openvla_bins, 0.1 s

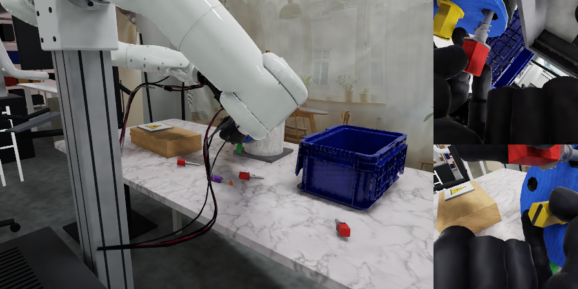R 75 -71 1025, 28 -38 88, 72 -52 -46, 16, tips -10 -143 194, -1 -160 185, -30 -138 94, -13 -136 83, 2 -128 80. L 64 -125 996, 38 86 35, 78 -9 -62, 16, tips -27 154 183, -18 166 177, -29 139 86, -18 136 76, 1 130 70. Camera 371, 0 -96 -29

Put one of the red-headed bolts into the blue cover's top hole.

128 128 128 128 128 128 0 128 128 128 128 128 128 128 128 128 128 128 128 128 128 128 130 128 130 128 128 128 0 128 128 128 128 128 128 128 128 128 128 128 128 128 128 128
